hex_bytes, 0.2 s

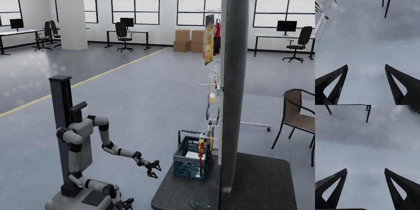R -192 1388 1527, 63 68 -38, -33 -21 -92, 89. L 8 1380 2048, 75 65 -12, -34 21 -92, 89. Base. Camera 1029, 0 34 94, 100 0 0

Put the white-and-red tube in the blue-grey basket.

87B82478B80080080002287E7DB78F800800800025800800800
